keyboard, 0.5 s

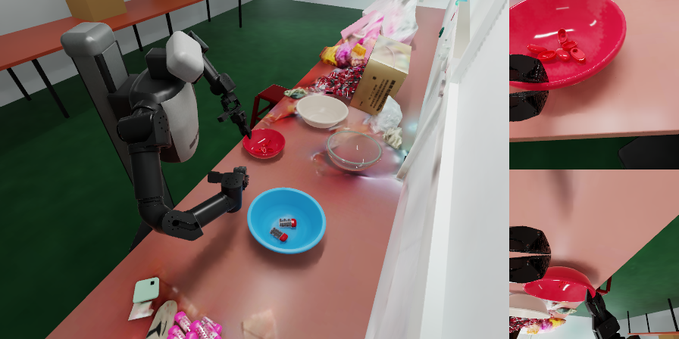R -52 928 931, 10 56 82, 7 -83 55, 0. L -35 982 1270, 42 86 -30, -70 52 49, 7. Camera 1030, 0 70 71, 100 0 0

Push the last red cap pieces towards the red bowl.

L> s1 x7
